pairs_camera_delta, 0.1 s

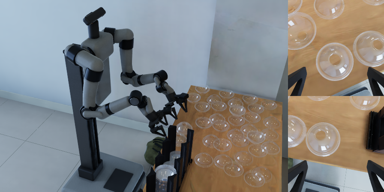R 112 177 1743, 65 68 34, -17 56 -81, 88. L 210 102 1860, 47 88 7, -68 41 -61, 89. Base. Camera 1239, 0 -83 -56

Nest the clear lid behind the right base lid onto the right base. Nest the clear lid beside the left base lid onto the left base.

R: position x=+0 y=+0 z=+0 grip=+1 | L: position x=-9 y=-5 z=+6 rotation rx=+0.0 ry=+0.2 rz=-0.2 grip=+1 | base forward=+0 left=+0 turn_left=+0.0
